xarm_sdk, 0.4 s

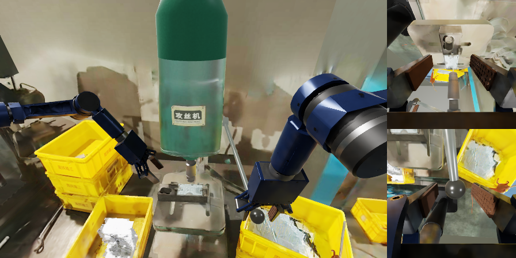R 293 -158 465, 20 0 -98, -3 -100 -1, 57. L 509 121 394, -3 -56 -83, 100 -5 0, 63. Base. Camera 12 -2 866, 87 -1 -50, 0 -100 0
right.set_servo_cartesian([293.3, -158.4, 464.6, -179.6, -11.7, -1.6])
right.set_gripper_position(640)
left.set_servo_cartesian([509.1, 120.9, 394.1, 180.0, 33.9, 87.0])
left.set_gripper_position(714)
base.move(0.0, 0.0, 0.0)

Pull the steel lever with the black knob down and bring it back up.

right.set_servo_cartesian([278.9, -167.1, 511.0, -180.0, -11.4, -1.5])
right.set_gripper_position(762)
left.set_servo_cartesian([509.2, 120.9, 394.0, 180.0, 33.9, 87.1])
left.set_gripper_position(719)
